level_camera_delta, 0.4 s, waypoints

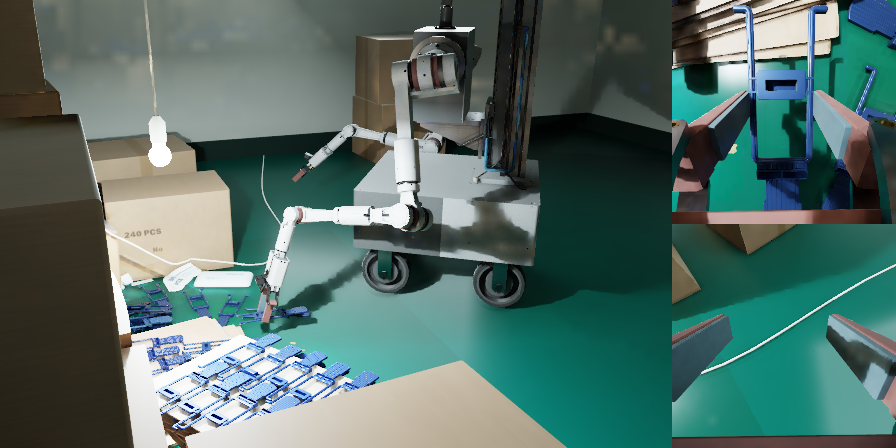R -169 764 2670, -70 69 18, 28 4 96, 78. L -217 908 1696, -28 95 -14, -32 4 95, 55. Base. Head 58 49. Camera 975, 0 34 94, 100 0 0

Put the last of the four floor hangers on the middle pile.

R500500500500500500500 L417471386496504499489 B500500500 E500500
